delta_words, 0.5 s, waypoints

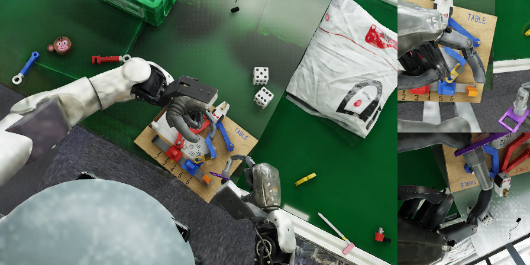R 76 995 184, -68 57 46, 36 -29 89, 47, tips 95 91 104, 39 154 136, 15 103 70, -4 109 76, -20 104 68. L 8 967 264, 20 23 -95, -77 -56 -29, 39, tips 96 -102 97, 41 -150 135, 15 -102 70, -3 -112 70, -17 -107 70. Camera 1157, 0 96 27, 100 0 0

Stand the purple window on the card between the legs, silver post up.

R left 30 up 12 away 24 tipaway 8 ccw 9 tipleft 2 close 47i500500500m500500500 L right 1 tipaway 0 close 3t500499500i500500500m500500500
